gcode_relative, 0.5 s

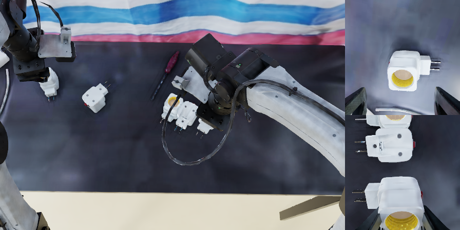R 287 -60 111, 13 11 -99, 85 -52 5, 37. L 411 348 93, 10 1 -99, -97 -21 -10, 66. Camera -7 13 855, 36 2 -93, 1 -100 -2

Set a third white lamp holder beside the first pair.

T1 G91 G1 X-0.4 Y-0.4 Z-0.2 A0.0 B0.0 C0.0 S0.0
T2 G91 G1 X-0.1 Y0.2 Z0.0 A0.0 B0.0 C0.0 S66.0
